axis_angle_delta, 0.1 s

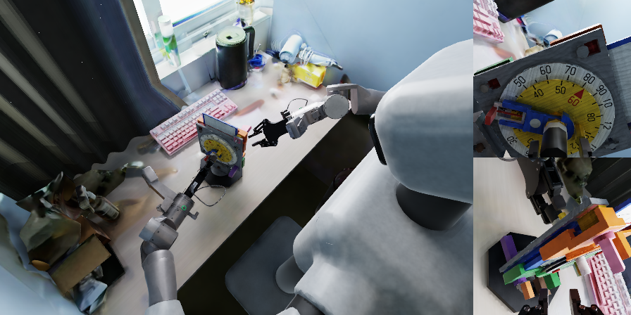R 376 -99 165, 50 73 -47, 80 -17 58, 21. L 420 45 138, 30 -95 -2, -30 -12 95, 40. Camera 91 256 798, 37 -36 -85, -69 -72 0

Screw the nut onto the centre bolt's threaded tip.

right position: 0.0 0.0 0.0; gripper: 2.1
left position: -0.1 0.0 0.0; rotation: -0.32 0.95 0.02 14.8; gripper: 4.0
